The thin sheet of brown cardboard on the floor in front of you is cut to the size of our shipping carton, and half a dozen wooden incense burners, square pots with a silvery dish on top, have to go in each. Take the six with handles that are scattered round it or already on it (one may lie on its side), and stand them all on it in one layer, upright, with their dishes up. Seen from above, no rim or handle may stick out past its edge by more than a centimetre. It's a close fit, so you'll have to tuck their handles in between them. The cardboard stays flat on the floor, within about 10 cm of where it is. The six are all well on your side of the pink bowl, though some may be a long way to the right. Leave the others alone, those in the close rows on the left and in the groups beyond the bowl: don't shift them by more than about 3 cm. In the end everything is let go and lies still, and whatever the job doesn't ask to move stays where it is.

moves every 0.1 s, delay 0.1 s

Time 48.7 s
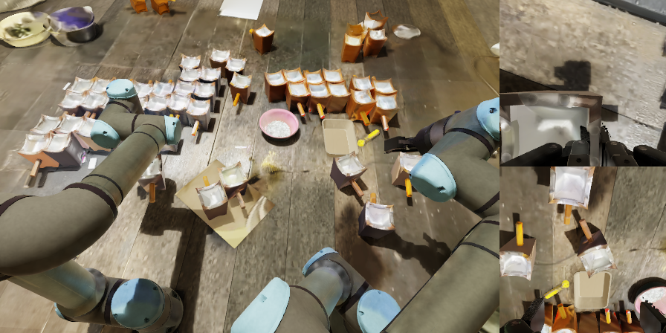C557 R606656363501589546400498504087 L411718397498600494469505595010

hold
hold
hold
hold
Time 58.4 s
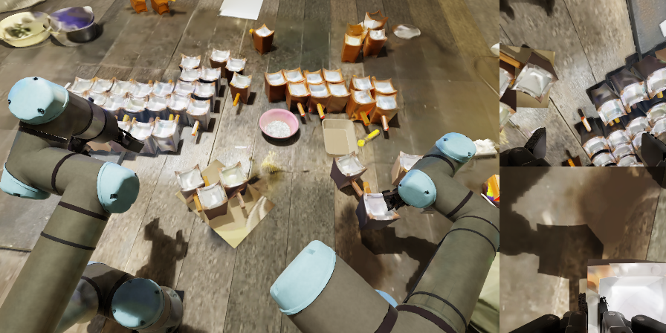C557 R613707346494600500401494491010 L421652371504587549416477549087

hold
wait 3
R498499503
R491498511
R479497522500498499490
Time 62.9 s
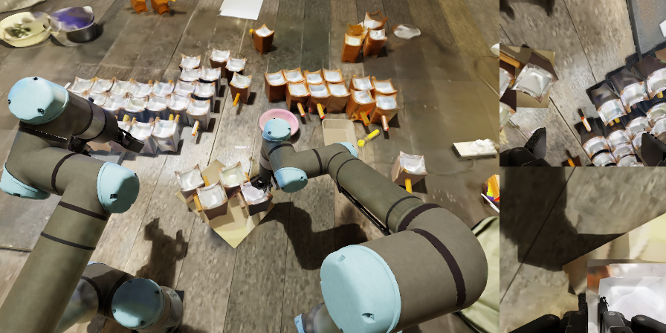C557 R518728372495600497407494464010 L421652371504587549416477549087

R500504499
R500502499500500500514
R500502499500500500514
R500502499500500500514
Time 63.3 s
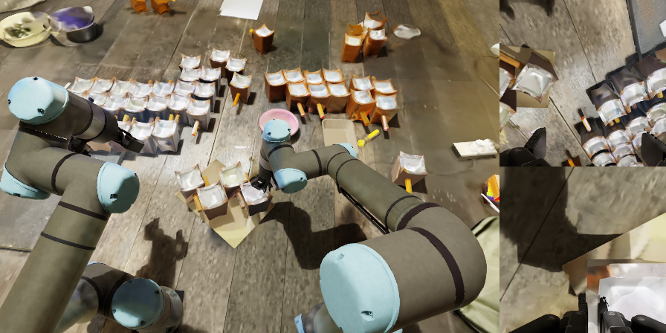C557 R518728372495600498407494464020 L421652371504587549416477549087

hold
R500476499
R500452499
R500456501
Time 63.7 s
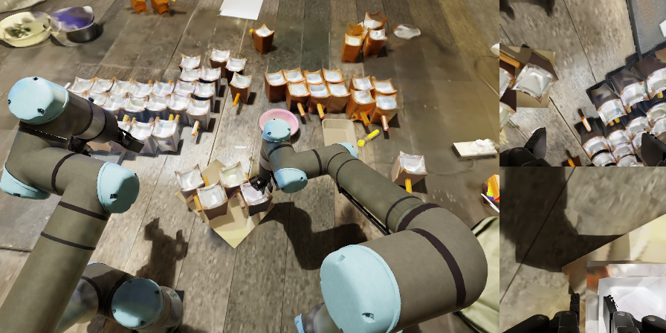C557 R518721371495600497407494464024 L421652371504587549416477549087

R500481501
hold
hold
R509500505
R532500519501500499500
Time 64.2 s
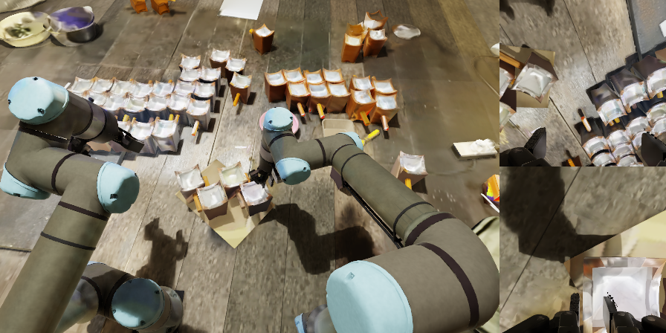C557 R518717372495600497407494464024 L421652371504587549416477549087

R566501536502500498500
R598501546503500496500
R620501545503501494500
R628500536503501493500
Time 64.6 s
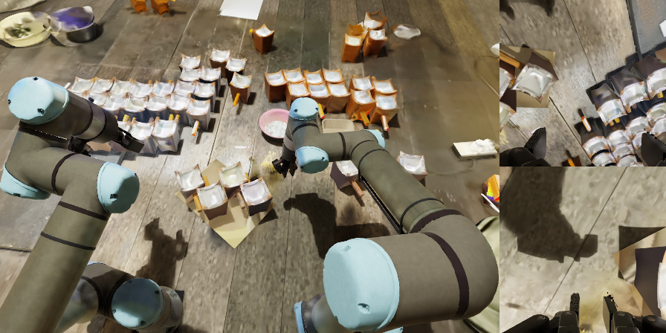C557 R548717387499600501407499464024 L421652371504587549416477549087

R623500523502501494500
R603500511501500495500
R569501503500500497500
R532501500
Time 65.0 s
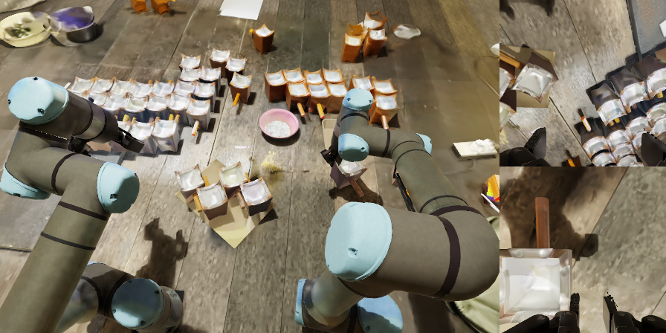C557 R586717395505600503406506465024 L421652371504587549416477549087

R508500500
hold
hold
hold
R500506500499500500512
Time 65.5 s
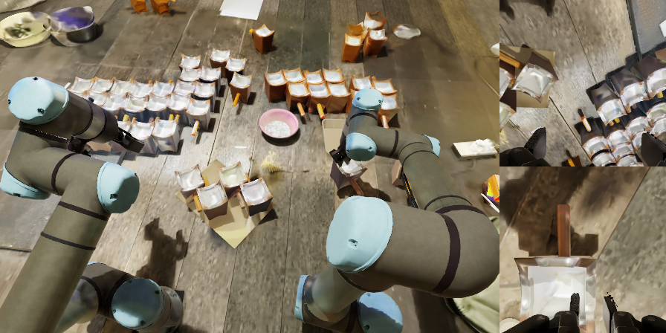C557 R588717395505600503407506465024 L421652371504587549416477549087

R500512500499500500512
R501517501500500500511
R501515500
R501515500
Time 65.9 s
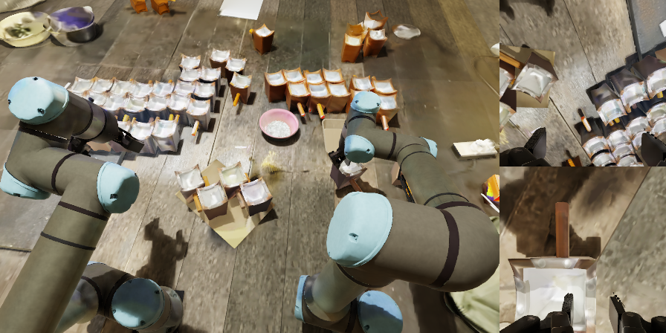C557 R588722395506600502407506465036 L421652371504587549416477549087

R501515500
R501517500
R501515500
R501511500500500500490
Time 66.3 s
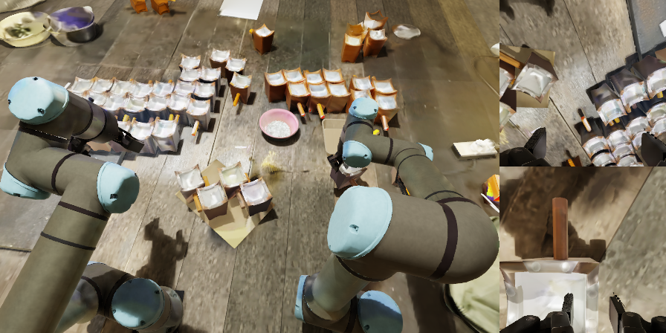C557 R589727395505600502407506465036 L421652371504587549416477549087

R501508500500500500490
R500504500500500500464
R500502499500500500474
R500500500500500500475
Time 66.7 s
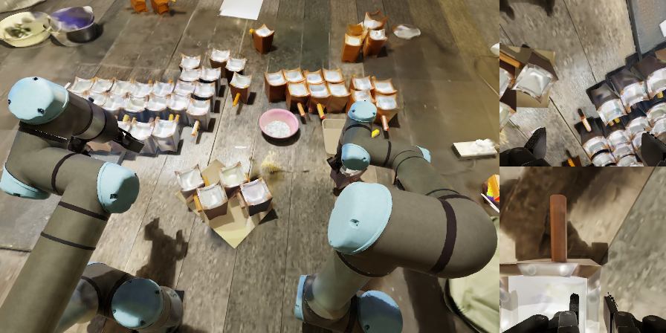C557 R589729395506600502407506465011 L421652371504587549416477549087

R500500500500500500490
R500500500500500500490
R500500500500500500490
R500478500
R500455500
R500437501
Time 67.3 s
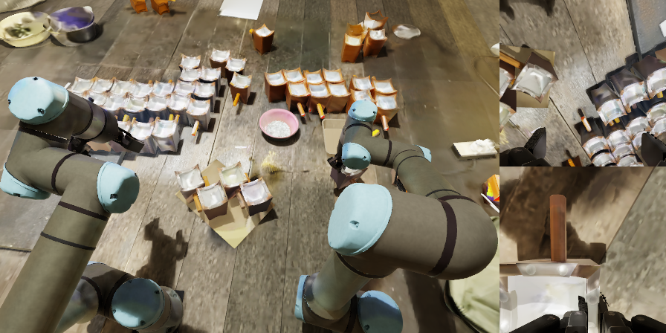C557 R589723395505600502407506465011 L421652371504587549416477549087

R500437500
R500437500
R500437500
R500460500
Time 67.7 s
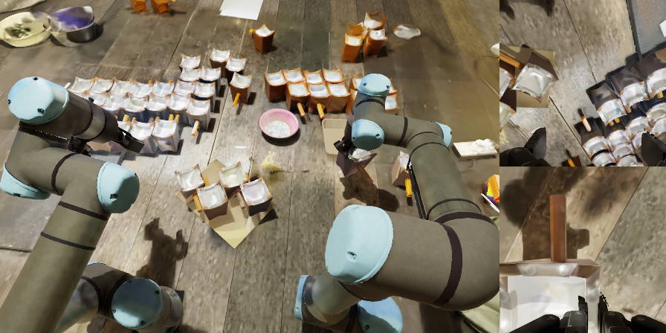C557 R589700395505600502407506465011 L421652371504587549416477549087

R500482500
hold
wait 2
R494499500500498500490
R476499499500491500490
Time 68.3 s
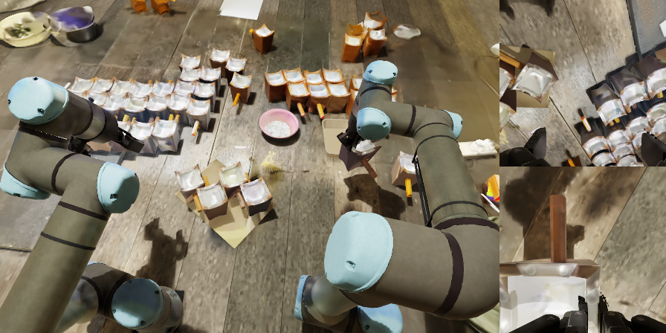C557 R588696395505600502407506465011 L421652371504587549416477549087

R450498496500482500490
R424498491500473500490
R405498482500465500490
R391498471500459500490
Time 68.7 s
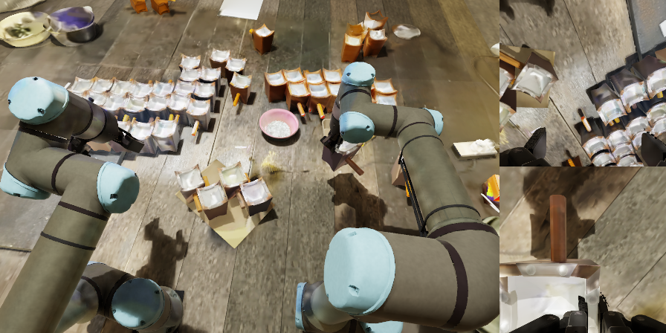C557 R565695391505600504421506439011 L421652371504587549416477549087

R384497458500455500490
R383497446500453500490
R389497435500452500490
R399498427500453500490
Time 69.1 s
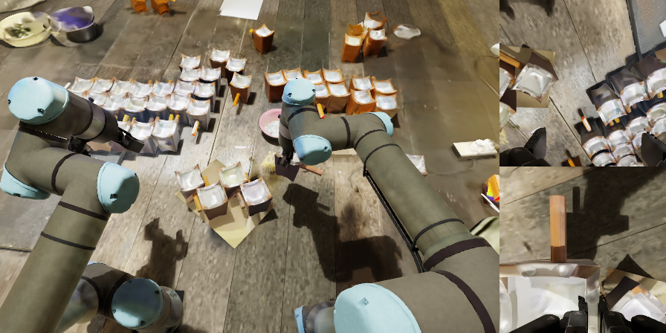C557 R524694372502600506468506405011 L421652371504587549416477549087

R412498423500456500490
R427499425500460500490
R444499432500467500490
R461500446500475500490
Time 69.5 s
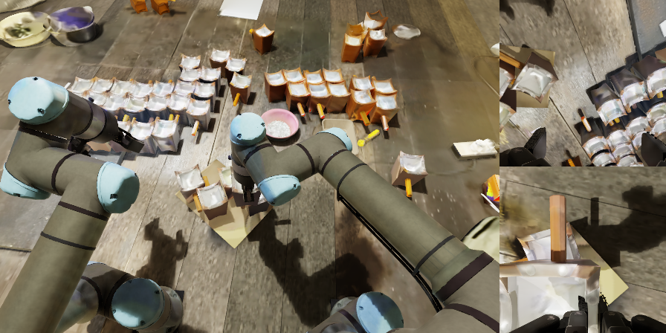C557 R497693344499600506519506402011 L421652371504587549416477549087

R477500466500484500490
R491500485500493500490
R498500496
hold
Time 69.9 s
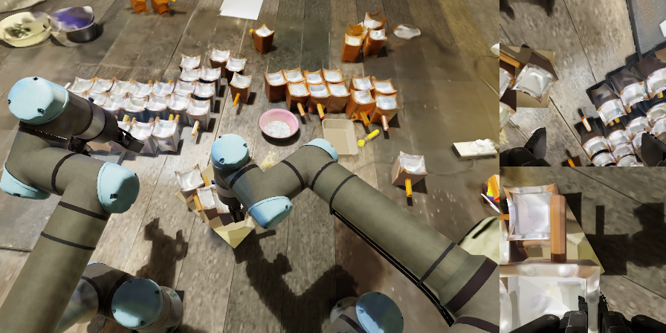C557 R491693335498600506532506405011 L421652371504587549416477549087

hold
hold
R501507500
R501513500
R501517501
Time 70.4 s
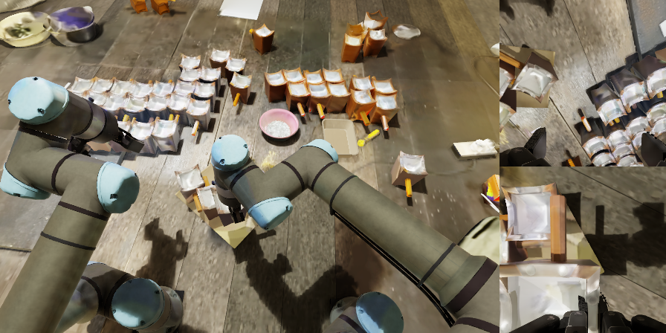C557 R491695335498600506532506405011 L421652371504587549416477549087

R501517501
R501517501
R500517500
R500517500
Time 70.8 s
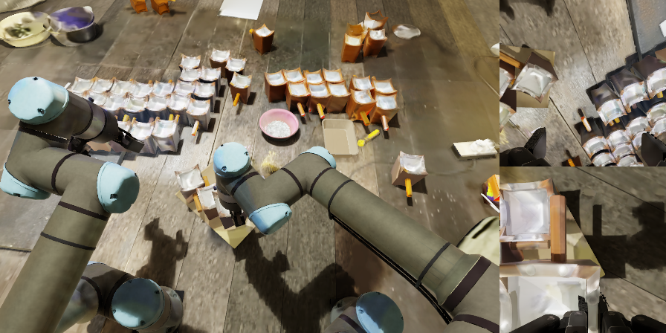C557 R492701335498600506532506405011 L421652371504587549416477549087

R500517500
R500517500
R500517501
R500512501
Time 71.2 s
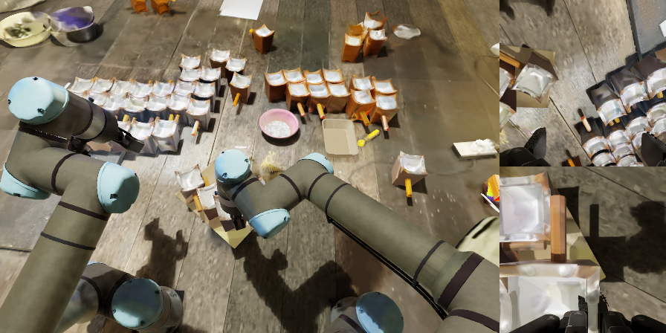C557 R492707335498600506532506405011 L421652371504587549416477549087

R500512500
R500513500
R500518500
R500517500
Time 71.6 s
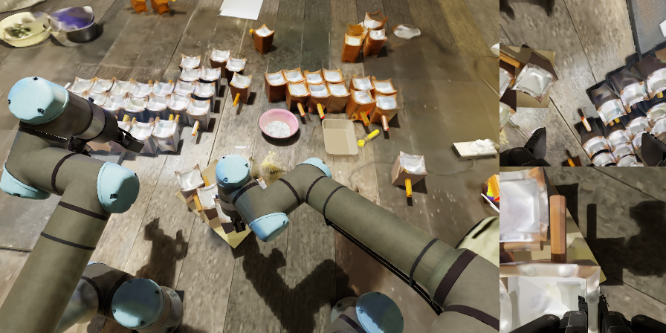C557 R492711335498600506532506405011 L421652371504587549416477549087

R500517500
R500517500
R500518501
R500511500
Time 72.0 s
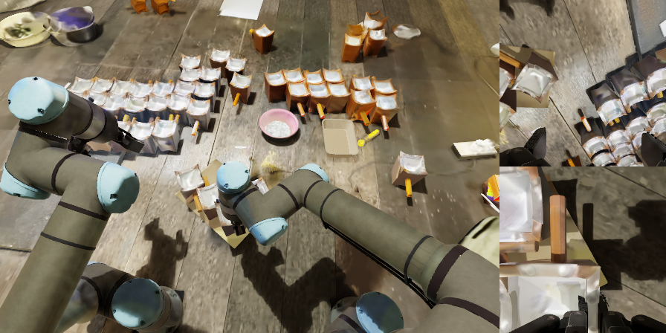C557 R492718335498600506532506405011 L421652371504587549416477549087

R500511502500499499490
R501512503
R502517504500497499490
R502511502
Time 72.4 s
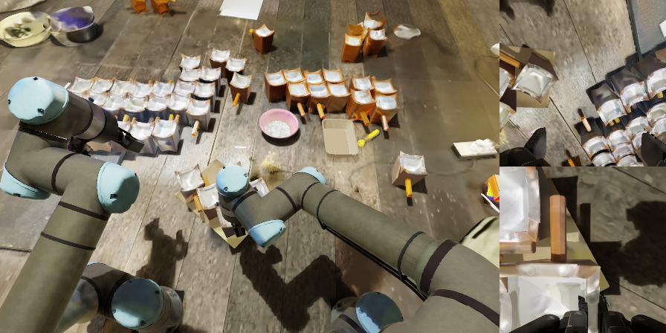C557 R492722336498600506533506406011 L421652371504587549416477549087

R501511503
R501513503500499500490
R501517504
R501512503
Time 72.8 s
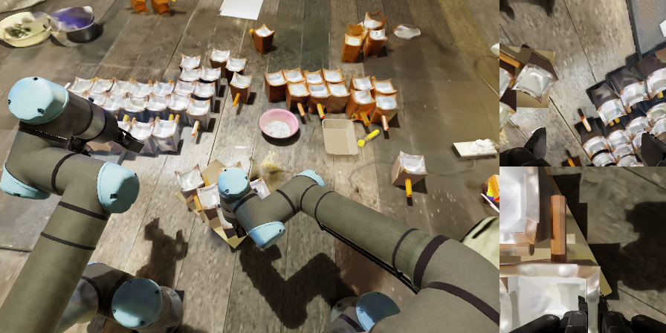C557 R492726337499600506535506407011 L421652371504587549416477549087

R501508502
R501505501
R500504500
R500502500500499500514
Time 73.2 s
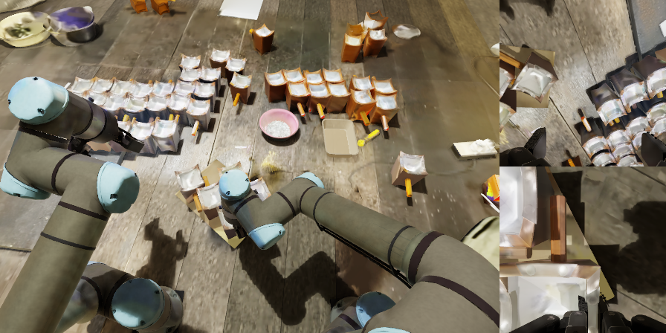C557 R492728338498600506535506407011 L421652371504587549416477549087

R500502500500499500514
R500501500499499500514
hold
R500476500
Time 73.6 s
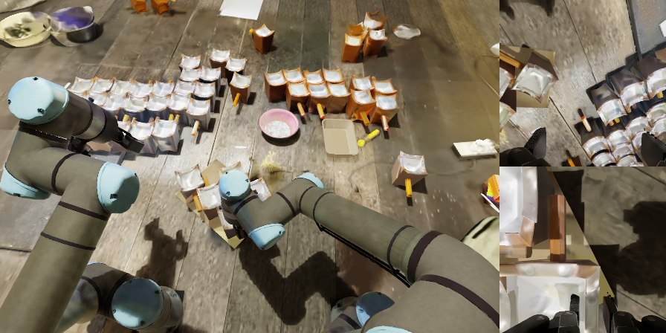C557 R492729337498600505536506407024 L421652371504587549416477549087

R500452500
R500456501
R500481500
hold
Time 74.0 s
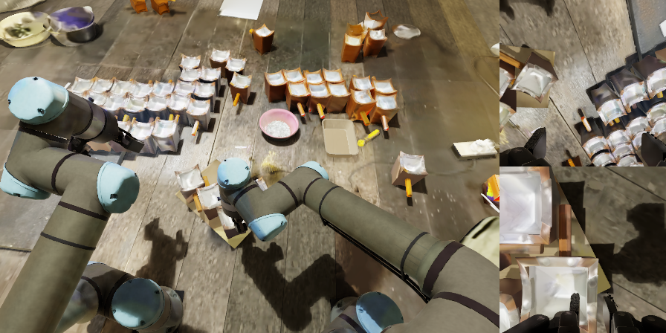C557 R492717337498600505536506407024 L421652371504587549416477549087

hold
R502500504
R508499516500502500500
R517498534500504499500
R528496553500506499500
R541496568499507499500
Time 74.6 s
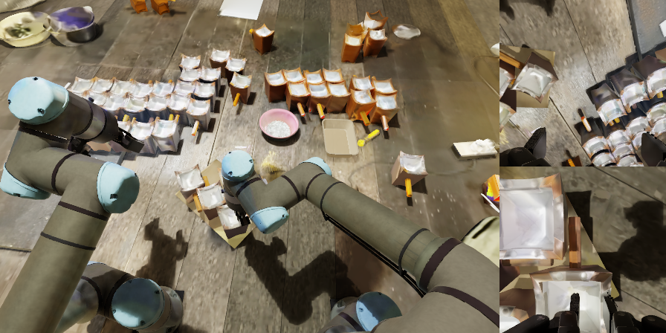C557 R497716348499600505532505406024 L421652371504587549416477549087

R555496579498508499500
R571496586498509499500
R588496589498510498500
R605497588498512499500
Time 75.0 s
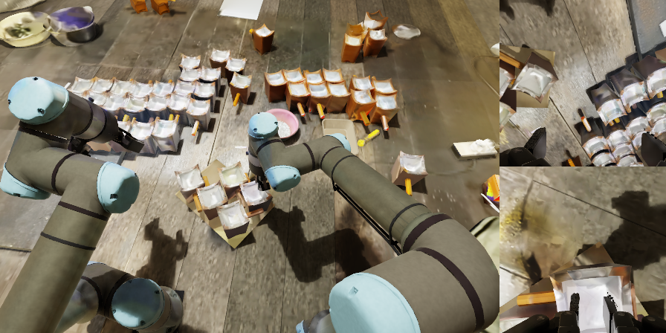C557 R520715379501600504522503402024 L421652371504587549416477549087

R621498582497512499500
R635500572497513500500
R645501559497512500500
R595501533498508500500
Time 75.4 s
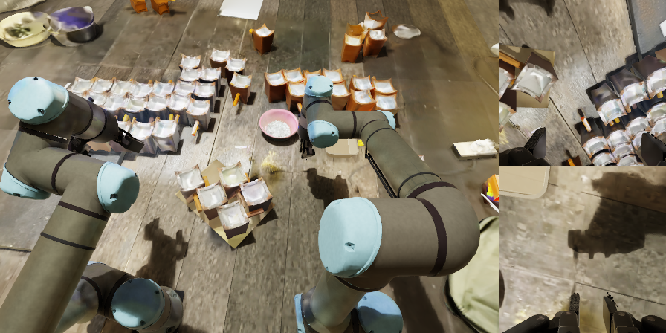C557 R566714408502600500506500400024 L421652371504587549416477549087

R598502523498507500500
R610503515498509501500
R600502513498508501500
R594503502498507501500
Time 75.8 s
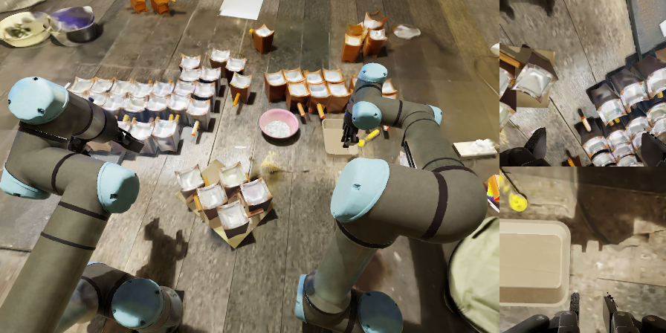C557 R604715416502600497495497400024 L421652371504587549416477549087

R599503495498507501500
R631505488498510501500
R612505481499508501500
R592505479499506501500
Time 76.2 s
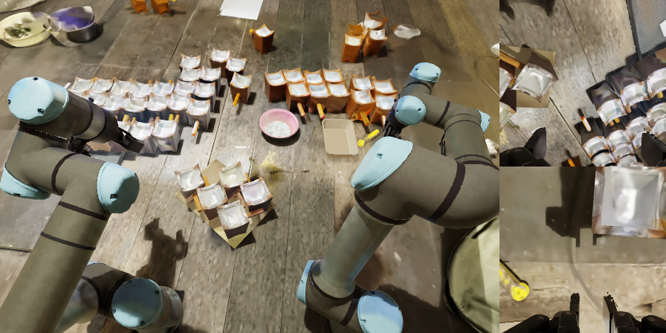C557 R641717414500600495485495401024 L421652371504587549416477549087

R568503480499505501500
R541502487499503501500
R518501493
R505501499
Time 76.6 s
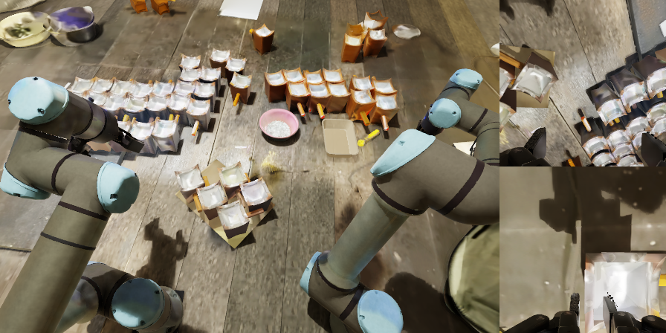C557 R660717410499600494481494402024 L421652371504587549416477549087

hold
hold
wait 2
R500506500500500500512
R500512499500500500512
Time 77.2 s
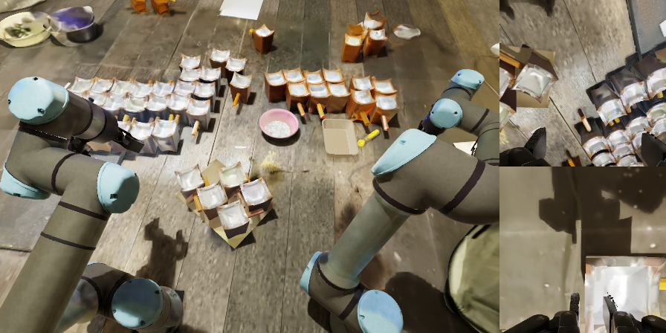C557 R660718410499600494481494402025 L421652371504587549416477549087

R500517499500500500511
R500515499
R500515499
R500516499
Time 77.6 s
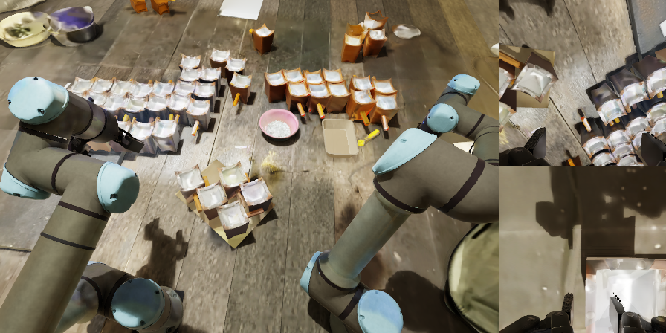C557 R660723410499600494481494402036 L421652371504587549416477549087

R500518499
R500515499
R500511499500500500490
R500507499500500500490
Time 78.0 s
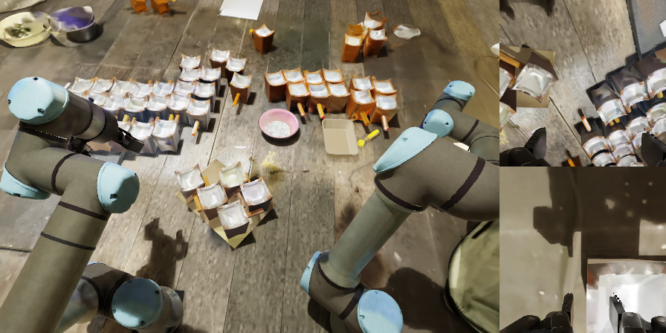C557 R660728409499600494481494402036 L421652371504587549416477549087

R500504499500500500464
R500502499500500500474
R500501500500500500475
R500501500500500500490
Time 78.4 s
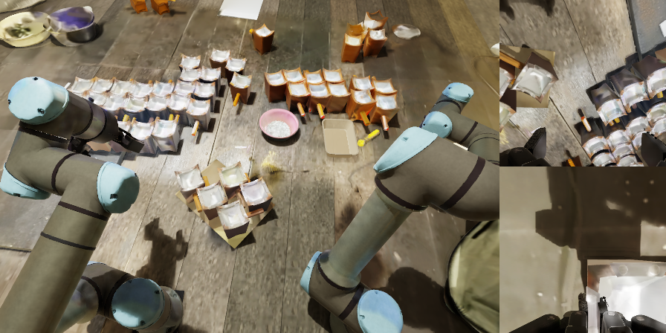C557 R660729409499600494481494402010 L421652371504587549416477549087

R500500500500500500490
R500500500500500500490
R500478500
R500455500
R488444501500509500490
R476451501500517500490
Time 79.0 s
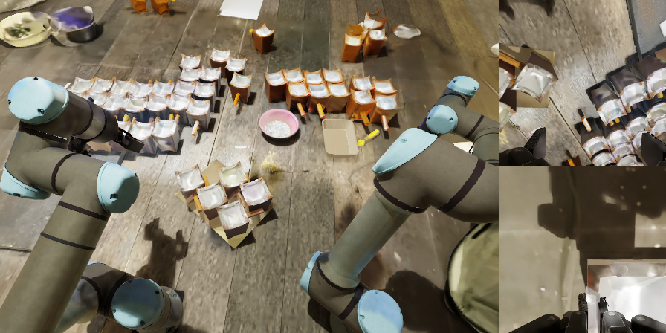C557 R659718409499600494479494402010 L421652371504587549416477549087

R466457502500523500490
R467456502501523499490
R466456502501523499490
R466457502501524500490
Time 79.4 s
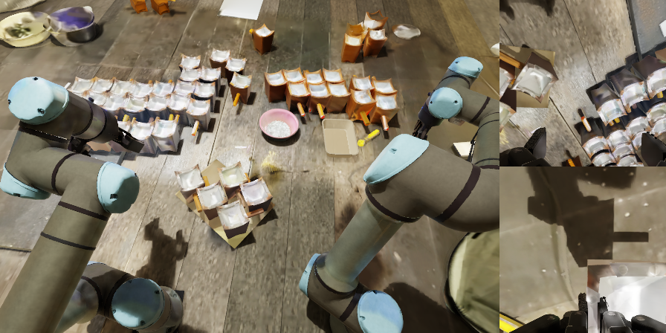C557 R647703409497600495452494413010 L421652371504587549416477549087

R478471502500515500490
R491487501500507500490
R500498500
hold
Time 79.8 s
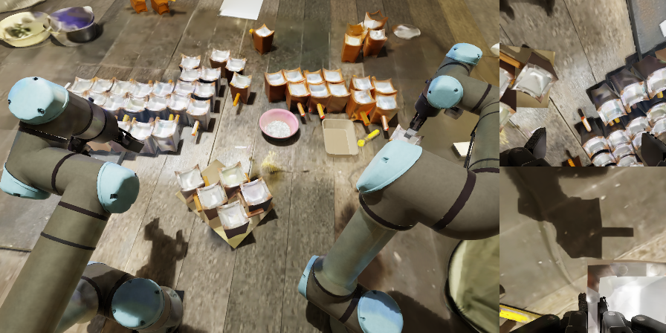C557 R642696409497600495441494420010 L421652371504587549416477549087

hold
R497499501
R490500506
R479501513500502500490
R466502521500504500490
R455502526500506500490
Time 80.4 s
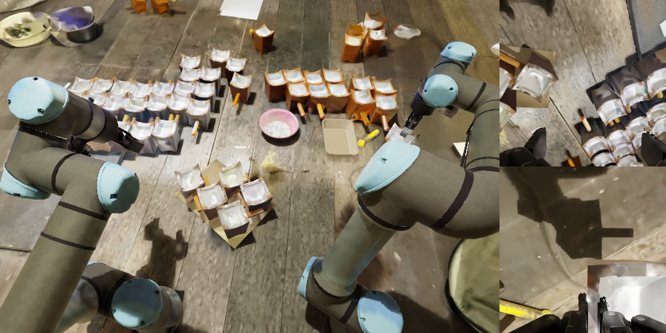C557 R636696413497600495439494421010 L421652371504587549416477549087

R443503530501507499490
R433504532501508499490
R422505533501509499490
R414506532500509500490
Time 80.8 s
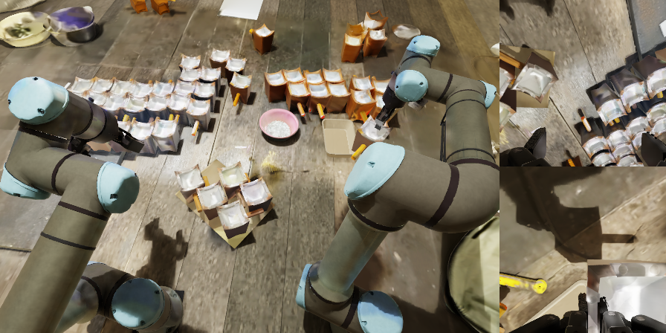C557 R612698423497600496431495428010 L421652371504587549416477549087

R405505529500510500490
R399506524500510500490
R393506518501511500490
R390507513501511500490
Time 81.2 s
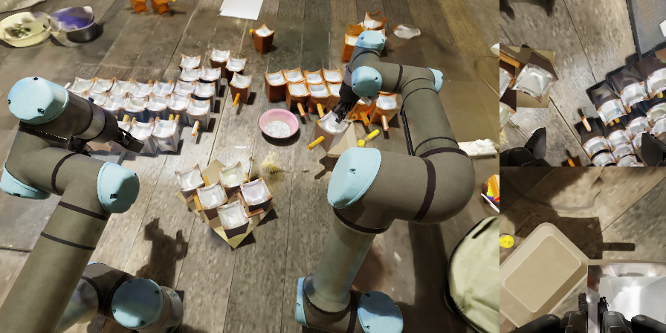C557 R576700431497600497423495437010 L421652371504587549416477549087

R387507506500511500490
R387507499500511501490
R388507491500511501490
R392506485500511501490
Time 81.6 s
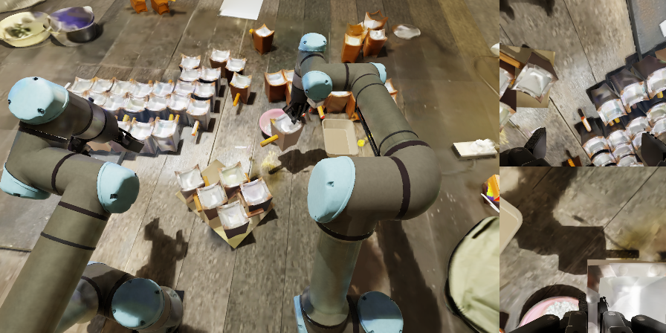C557 R536703429496600497414495448010 L421652371504587549416477549087

R397506480500510500490
R405506476500509500490
R414506473500508500490
R424505473499507501490
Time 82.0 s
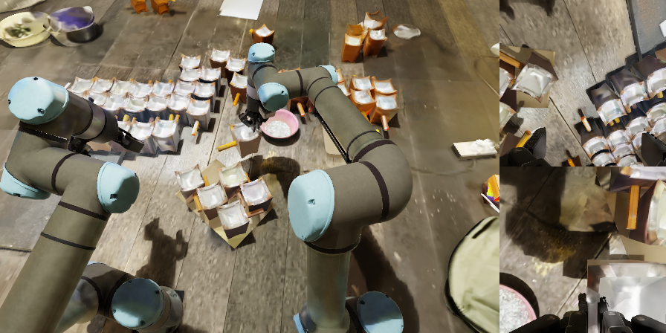C557 R501705420495600498409495459010 L421652371504587549416477549087

R435505474499506501490
R448504478500505501490
R462503482500504500490
R477501489
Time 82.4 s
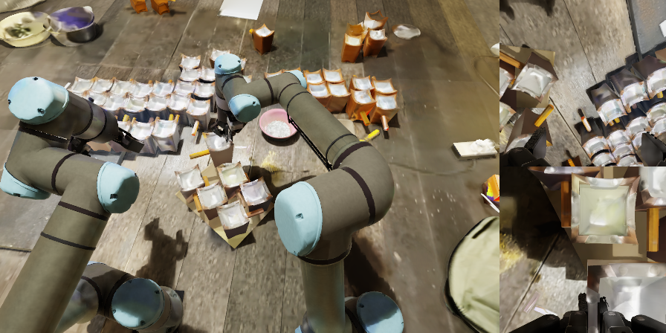C557 R481706411494600498406494465010 L421652371504587549416477549087

R490501495
R498500499
hold
hold
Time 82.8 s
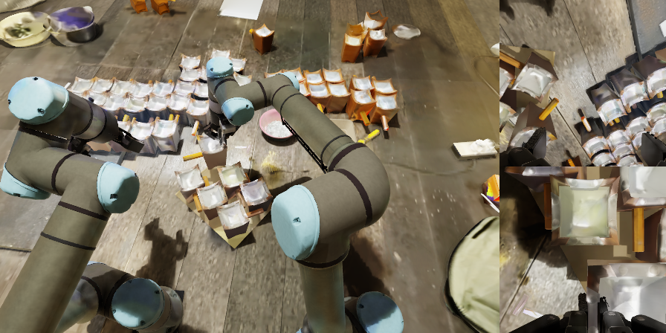C557 R478707409494600497406494466010 L421652371504587549416477549087

hold
R500506500
R500512500
R500517500
R500517499
R500512499
R500512499
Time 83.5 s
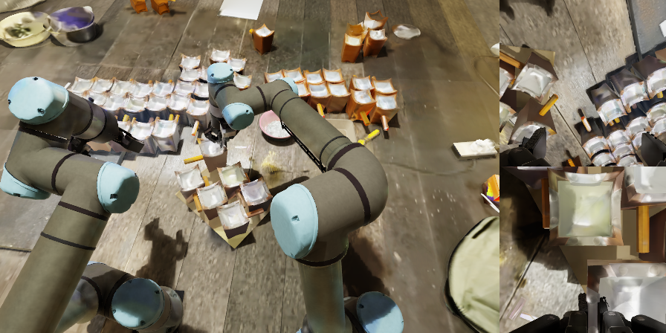C557 R478712409494600497406494466010 L421652371504587549416477549087

R500514500
R500518500
R500517500499500501490
R501512499
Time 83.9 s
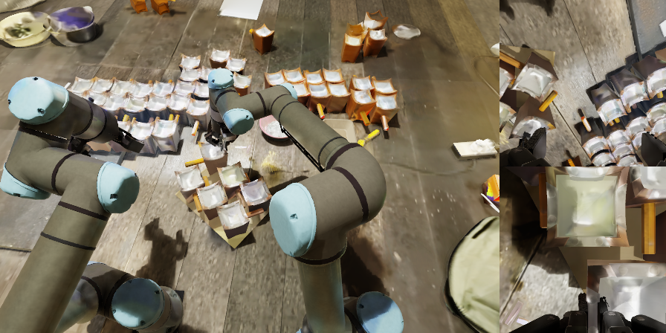C557 R478717409494600497406494466010 L421652371504587549416477549087

R500512498
R500513498500499500490
R499516498500498500490
R499511498
